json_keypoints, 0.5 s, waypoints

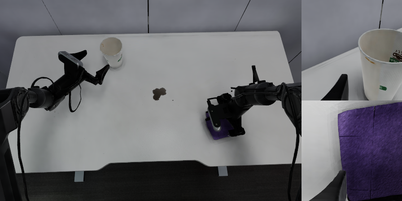R 324 -267 41, -3 0 -100, 98 17 -3, 100. L 537 207 130, 77 -58 -25, -60 -80 2, 99. Camera 88 17 858, 36 -1 -93, -3 -100 0
{"right": {"points": [327.0, -266.8, 160.5, 264.8, -277.4, 42.1, 382.7, -256.5, 38.9]}, "left": {"points": [444.6, 277.3, 160.1, 501.9, 159.5, 131.4, 573.1, 255.2, 129.1]}}

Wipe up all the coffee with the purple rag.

{"right": {"points": [327.1, -266.3, 139.2, 265.9, -277.0, 20.4, 383.8, -256.0, 18.1]}, "left": {"points": [444.7, 277.2, 159.8, 501.9, 159.3, 131.1, 573.3, 255.3, 128.8]}}
